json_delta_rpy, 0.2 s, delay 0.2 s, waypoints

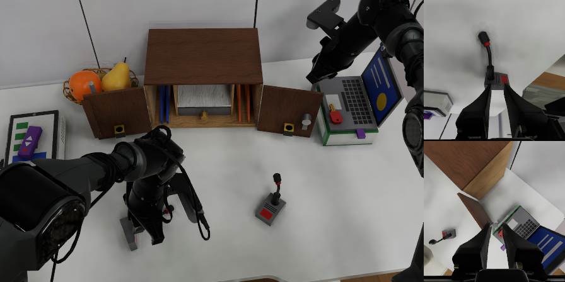R 472 -274 193, 27 21 -94, 62 -78 0, 24. L 249 133 59, -8 32 -94, -96 -28 -1, 24. Camera -125 36 869, 56 -8 -83, -14 -99 0

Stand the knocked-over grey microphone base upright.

{"right": {"position": {"x": 0.4, "y": 0.0, "z": 0.0}, "rotation": {"roll": -0.2, "pitch": 0.1, "yaw": 0.7}}, "left": {"position": {"x": -1.6, "y": 1.3, "z": 0.7}, "rotation": {"roll": 0.8, "pitch": 1.0, "yaw": -0.3}}}
